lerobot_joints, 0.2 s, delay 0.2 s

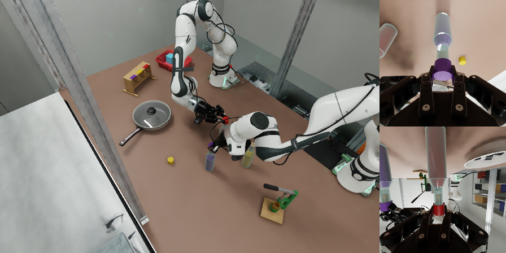R joints -21 33 44 -130 82 110 26, 373 -90 203, -28 96 1, -96 -28 2, 34. L joints -20 27 -24 -104 -13 153 -135, 547 5 209, 14 -48 -87, 96 28 0, 34. Camera 1019 443 1100, -39 -52 -76, -80 61 0
{"right_j1.pos": -21.1, "right_j2.pos": 33.4, "right_j3.pos": 43.6, "right_j4.pos": -130.2, "right_j5.pos": 82.4, "right_j6.pos": 110.2, "right_j7.pos": 25.6, "right_grip.pos": 38, "left_j1.pos": -19.9, "left_j2.pos": 27.2, "left_j3.pos": -24.2, "left_j4.pos": -103.8, "left_j5.pos": -12.8, "left_j6.pos": 153.4, "left_j7.pos": -134.8, "left_grip.pos": 39}

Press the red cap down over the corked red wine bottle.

{"right_j1.pos": -20.8, "right_j2.pos": 33.6, "right_j3.pos": 43.5, "right_j4.pos": -130.1, "right_j5.pos": 82.5, "right_j6.pos": 110.7, "right_j7.pos": 24.9, "right_grip.pos": 0, "left_j1.pos": -19.8, "left_j2.pos": 27.6, "left_j3.pos": -24.4, "left_j4.pos": -104.0, "left_j5.pos": -12.9, "left_j6.pos": 154.1, "left_j7.pos": -134.3, "left_grip.pos": 0}
